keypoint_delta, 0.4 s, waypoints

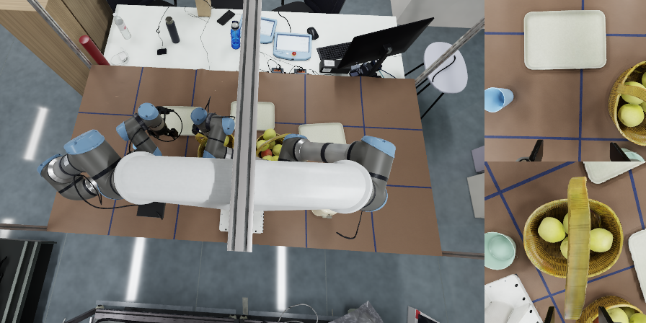R -123 1318 504, 25 97 -7, 41 -4 91, 60. L -421 1298 531, 0 100 0, 100 1 -6, 87. Camera 1587, 0 96 29, 100 0 0

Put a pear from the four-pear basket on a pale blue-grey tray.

R503508499516498536484500464 L500500500
